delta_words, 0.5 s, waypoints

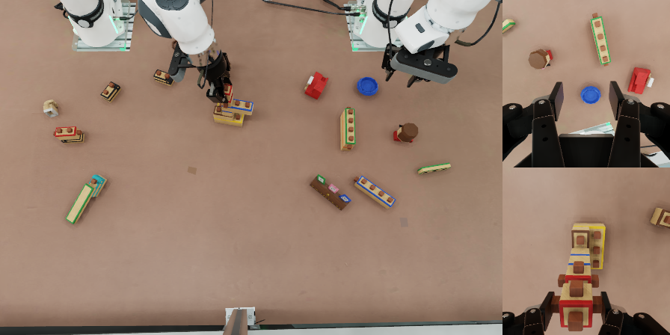R -60 864 524, 24 97 -4, 19 -1 98, 54. L 383 718 477, 0 100 0, -94 1 34, 52. Camera 1050, 1 95 32, 100 -2 0

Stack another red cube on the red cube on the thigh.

R left 6 down 27 away 4 tipaway 1 tipleft 1 close 41 L close 1
